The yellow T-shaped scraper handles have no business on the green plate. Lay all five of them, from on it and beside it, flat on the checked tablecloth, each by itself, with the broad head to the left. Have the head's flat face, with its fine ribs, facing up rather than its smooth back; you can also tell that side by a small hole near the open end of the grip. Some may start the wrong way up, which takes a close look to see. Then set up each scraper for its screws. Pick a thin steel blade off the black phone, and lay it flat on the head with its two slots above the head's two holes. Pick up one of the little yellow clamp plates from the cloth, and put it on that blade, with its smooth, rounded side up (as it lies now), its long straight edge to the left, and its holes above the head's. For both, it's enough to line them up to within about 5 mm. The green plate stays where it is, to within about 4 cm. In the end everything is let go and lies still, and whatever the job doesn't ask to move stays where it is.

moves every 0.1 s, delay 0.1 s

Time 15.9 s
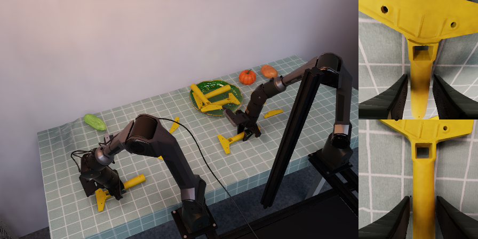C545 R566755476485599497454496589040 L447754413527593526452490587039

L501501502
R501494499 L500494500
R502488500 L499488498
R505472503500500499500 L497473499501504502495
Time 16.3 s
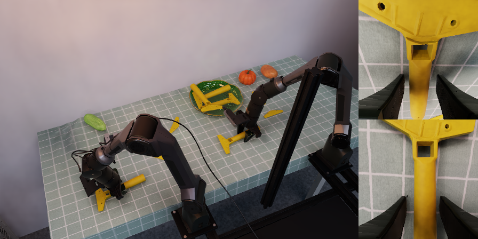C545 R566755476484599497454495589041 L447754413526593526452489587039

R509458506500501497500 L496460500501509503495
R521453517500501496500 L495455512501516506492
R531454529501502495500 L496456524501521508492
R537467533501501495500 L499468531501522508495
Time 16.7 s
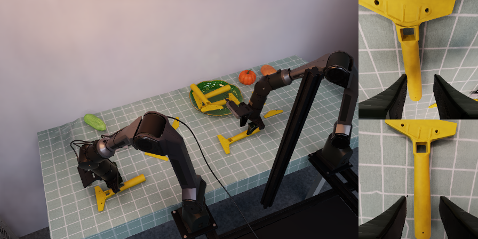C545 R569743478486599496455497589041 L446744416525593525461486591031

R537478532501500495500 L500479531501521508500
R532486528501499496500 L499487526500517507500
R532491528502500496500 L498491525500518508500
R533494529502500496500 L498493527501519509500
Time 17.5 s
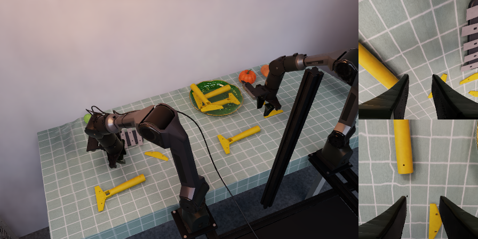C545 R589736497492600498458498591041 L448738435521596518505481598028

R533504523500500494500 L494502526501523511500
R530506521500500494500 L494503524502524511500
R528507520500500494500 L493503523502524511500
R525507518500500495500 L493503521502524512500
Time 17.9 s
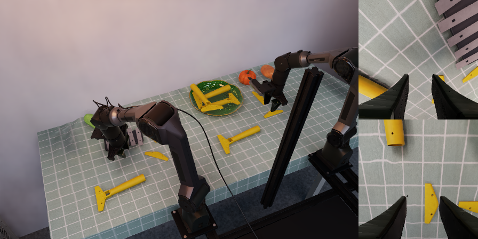C545 R598738504496600499459500591041 L448740444517597515532480593028

R523507517500500495500 L493503519502524512500
R521507517500500496500 L493503518502524512500
R519507516 L492503517502524512500
R516506516 L492502516502524512500
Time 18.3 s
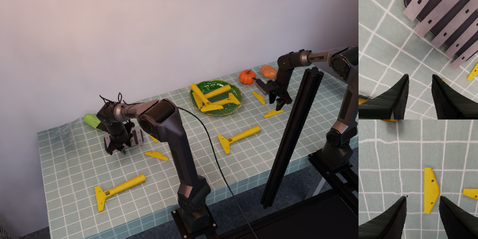C545 R604741507500600497460503592041 L449742449510599513557483580028

R515505515 L492502515503524512500
R513505515 L492502513503524511500
R512505514 L493503512502524511500
R508503511 L495502507501516508500
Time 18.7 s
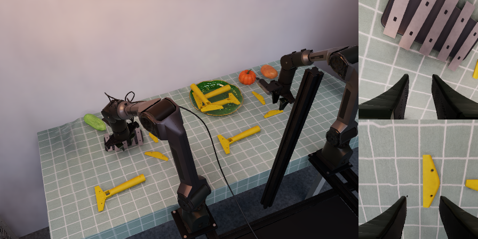C545 R608743510500600496460503591041 L447744454504599515578488562028

R508504510 L495502506501516508500
R507504510 L496503504501516508500
R507503509 L496503503500515507500
R507504508 L497503503500515507500
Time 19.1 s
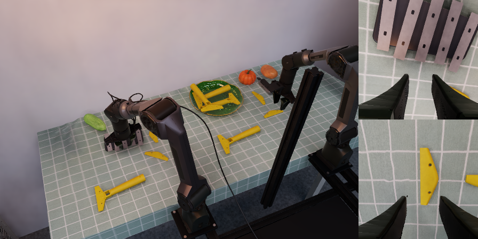C545 R610745512500600497460503591041 L447745456500599516587492549028

R507505508 L496503503501516507500
R506504507 L497503502501514506500
R505505506 L496502501500511505500
R505505505 L497502501500508504500
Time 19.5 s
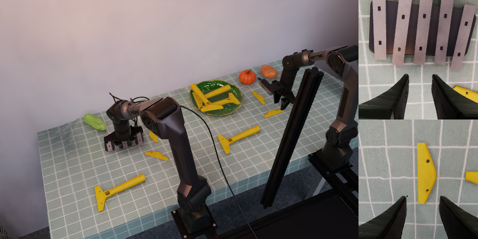C545 R611746513500600497459502591041 L447746456497598517594497533028

R504504504 L498501501501505503500
R504502503 L498500501500503503500
R504501502 L498500500
R504501502 L498498501
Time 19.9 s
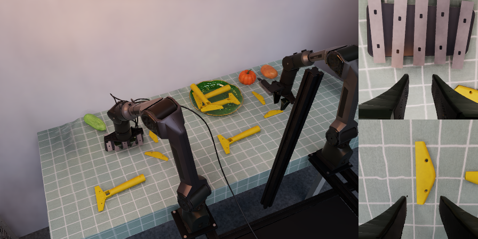C545 R611747514500600498459502591041 L447747457496598518596498529028

R504501502 L497498500
R504501502 L497498500
R502500501 L498498500
L498499500
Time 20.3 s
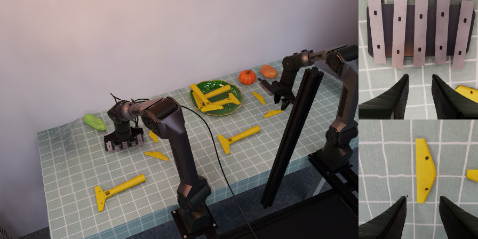C545 R612747514500600497459503591041 L447747457495598517596499529028

L499499501
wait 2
R500504501 L499503502501501500500
R500508502501499500500 L499508503
R499516502 L499516504502502500500
R499523502502499500500 L500524505
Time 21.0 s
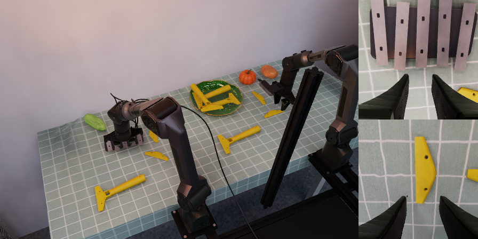C545 R611749515501600498459502591041 L445748458494598518596501528028

R500522500 L501524504
R500517499 L501520503
R499511498 L502514502
R499507498 L502510502
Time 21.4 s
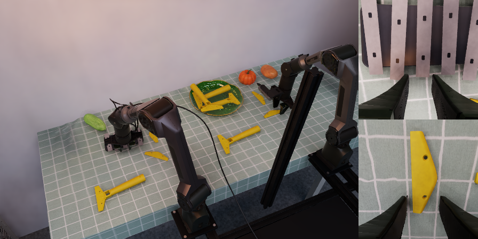C545 R612755516501600499458501591041 L445753459494598519596501528028

R499504498 L503507501
R499503498 L503505500
R499502497 L503504500
R499502497 L503504500
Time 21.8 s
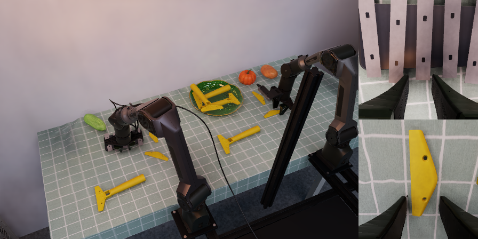C545 R612756516501600500458501591041 L445754459494598519596501528028

R499502498500499500495 L503504500500500499495
R500502498500500500495 L503503499500500499495
R501502498500500500492 L502502499500500499492
R501502497499500500492 L501502500500500500492
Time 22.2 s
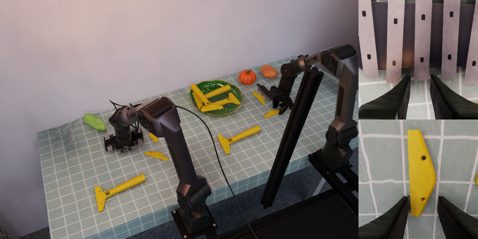C545 R612756516500600500459500591035 L445755459495598519596500528022

R501502497499500500492 L500501500500500500492
R501501498499500500492 L500501500500500500493
R501501498499500500492 L500494499500500500493
R500502498499500500492 L500487499500500500495
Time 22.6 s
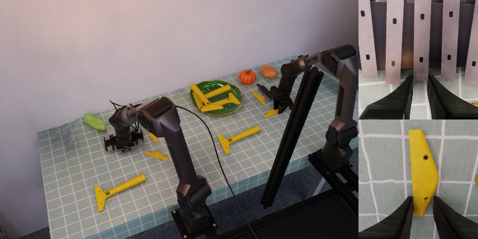C545 R612756516500600501458500591024 L446755459495598520596500528016

R500498498499500500492 L515484498500500499506
R500494498499500500495 L529482496
R500492498499500500495 L535485496
R500484499500500500506 L539489495
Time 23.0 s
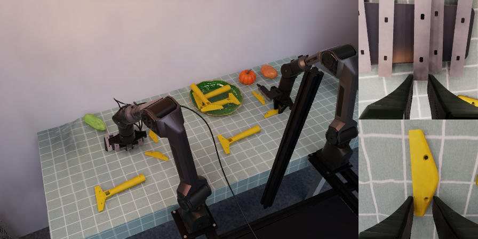C545 R612756516500600500458500591023 L453751458496598520596499527016

R500477500 L539491495
R499471501 L539491495
R498475504 L527492497
R497478506 L527492498501499501500
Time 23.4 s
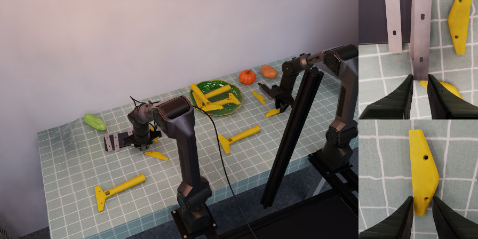C545 R612751514501600498458502591023 L467750457497598519596498527017

R497480506 L531492498
R497480507 L537492496
R497482507 L528494497
R496485507 L527494497
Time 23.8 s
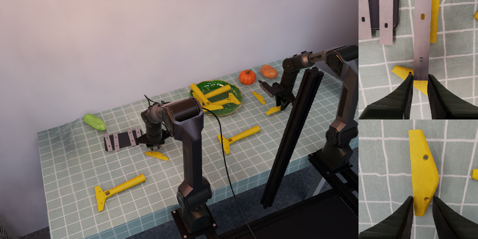C545 R612748514501600498458502591023 L479748455497598519596497527017

R496488506 L531494498501499501500
R497489506 L537493497
R497489506 L527494498
R497489507 L527495498
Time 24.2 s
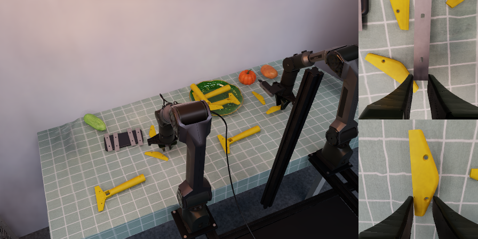C545 R612748514501600498458502591023 L489747454497598518596497528017

R497491505 L531495498501499500500
R499495503 L533495498
R500498501 L536495497
L538495496
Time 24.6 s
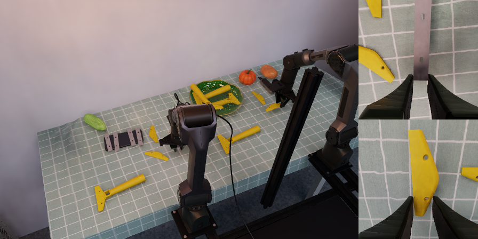C545 R612746515500600500458500591023 L500747453498598518596497528017

L528495498
L527495498
L530495498502499500500
L533496497
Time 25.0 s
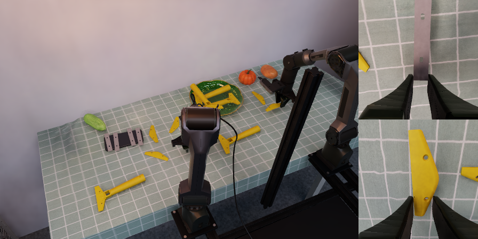C545 R612745515500600500458500591023 L512746452498598518596497528017

L532496497
L529496498501499499500
L526496498
L524496498
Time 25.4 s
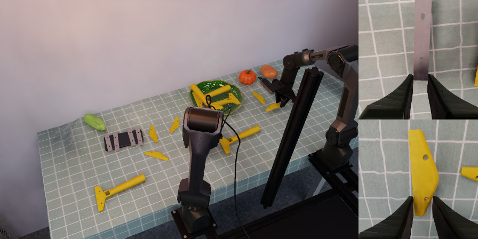C545 R612745515500600500458500591023 L522746451499598519596496529017

L522496499501499500500
L520496500
L519496501501499500500
L517496502
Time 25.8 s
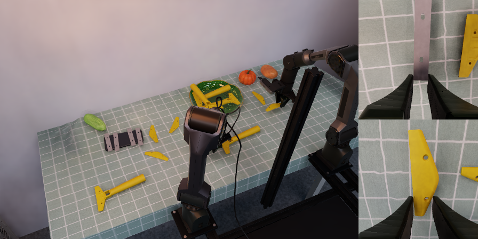C545 R612745516500600500458500591023 L531746449500598519595495529017

L515497502501499499500
L514498502
L512498503
L509497504
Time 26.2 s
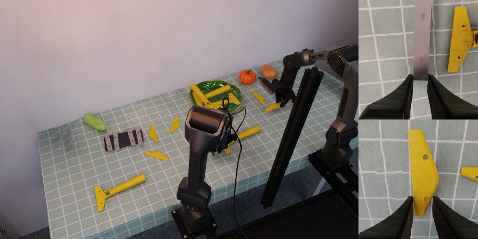C545 R612745516500600500458500591023 L536746448501598519595494530017

L508497505
L508498505
L507498504501500500500
L507499504
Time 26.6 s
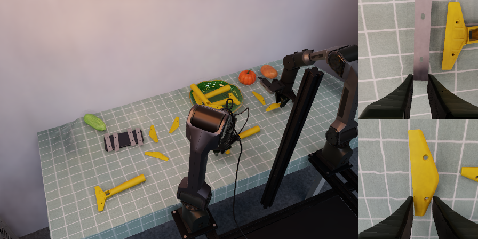C545 R612745516500600500458500591023 L538747448501598519595493530017

L507499505501499499500
L506498505
L504497506
L503497507
